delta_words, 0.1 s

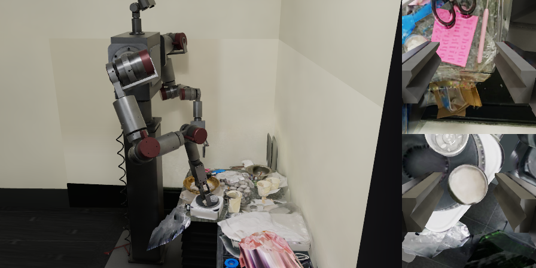R 24 868 1515, 24 97 9, 38 -1 -92, 48. L -16 858 1992, 1 98 -21, -100 0 -1, 51. Camera 955, 0 34 94, 100 0 0

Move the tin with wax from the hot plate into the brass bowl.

R left 1 down 3 tipaway 0 open 2 L open 1
